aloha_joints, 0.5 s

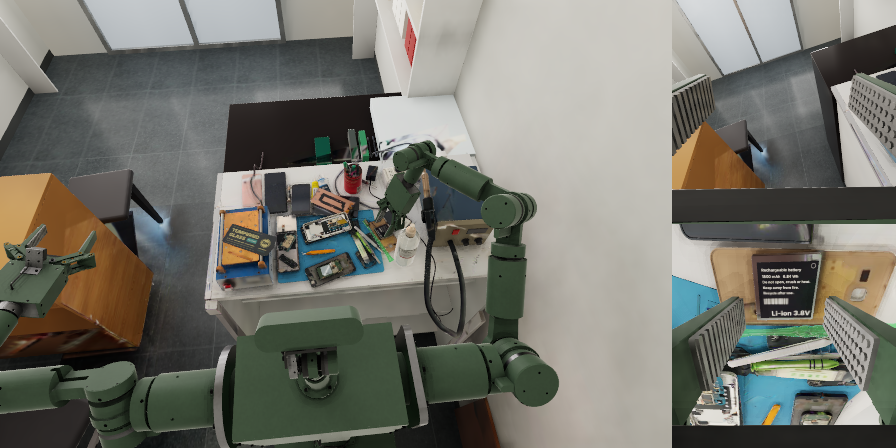R joints -141 -85 133 -65 -19 -74 -79, 522 -238 39, -10 27 -96, -93 -37 -1, 55. L joints -138 1 58 -128 83 -99 159, 340 511 444, 94 1 -35, -10 -95 -29, 85. Camera -123 -32 1125, 53 -4 -85, -9 -100 -1
[-2.402, 0.010, 1.005, -2.241, 1.453, -1.723, 2.768, 1.00, -2.452, -1.490, 2.327, -1.128, -0.323, -1.290, -1.382, 0.65]

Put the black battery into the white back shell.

[-2.402, 0.010, 1.005, -2.241, 1.453, -1.723, 2.768, 1.00, -2.478, -1.491, 2.320, -1.120, -0.329, -1.283, -1.391, 0.65]
